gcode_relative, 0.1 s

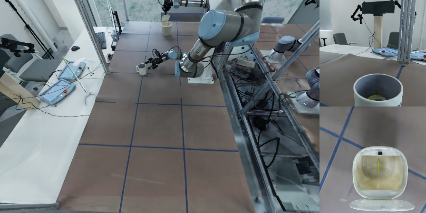R 373 -856 249, 8 -15 -98, 90 44 0, 1. L 558 -29 81, 88 39 -26, 41 -91 0, 88. Camera 376 1122 1023, 2 -57 -82, -100 -4 0

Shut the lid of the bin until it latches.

T1 G91 G1 X-2.3 Y4.6 Z-3.5 A0.0 B0.0 C0.0 S1.7
T2 G91 G1 X-2.8 Y-1.4 Z3.6
